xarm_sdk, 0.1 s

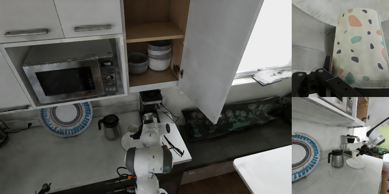R 573 -1 121, 49 66 -58, -80 60 1, 78. Camera -340 73 1254, 75 -14 -64, -19 -98 0
arm.set_servo_cartesian([573.3, -1.1, 120.6, 178.6, 54.8, -128.3])
arm.set_gripper_position(762)

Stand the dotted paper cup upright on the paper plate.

arm.set_servo_cartesian([570.4, -7.6, 79.9, 180.5, 55.9, -127.6])
arm.set_gripper_position(760)
